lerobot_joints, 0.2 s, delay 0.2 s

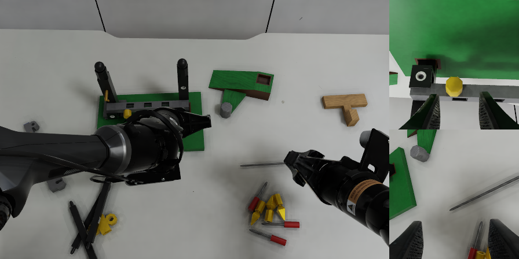R joints 25 63 -15 -18 3 66, 238 -194 142, 63 30 -72, -23 -81 -54, 47. L joints -51 114 -63 65 34 69, 356 44 86, 63 3 -78, -10 99 -4, 28. Camera 11 -14 700, 47 0 -89, 1 -100 0
{"right_j1.pos": 24.5, "right_j2.pos": 62.6, "right_j3.pos": -15.4, "right_j4.pos": -18.3, "right_j5.pos": 3.3, "right_j6.pos": 66.0, "right_grip.pos": 47, "left_j1.pos": -50.7, "left_j2.pos": 114.4, "left_j3.pos": -62.8, "left_j4.pos": 64.8, "left_j5.pos": 34.4, "left_j6.pos": 68.7, "left_grip.pos": 28}

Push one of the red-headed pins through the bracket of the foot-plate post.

{"right_j1.pos": 11.1, "right_j2.pos": 68.0, "right_j3.pos": -22.3, "right_j4.pos": 19.2, "right_j5.pos": 30.7, "right_j6.pos": 42.6, "right_grip.pos": 39, "left_j1.pos": -46.3, "left_j2.pos": 105.2, "left_j3.pos": -63.1, "left_j4.pos": 38.5, "left_j5.pos": 39.4, "left_j6.pos": 69.4, "left_grip.pos": 36}
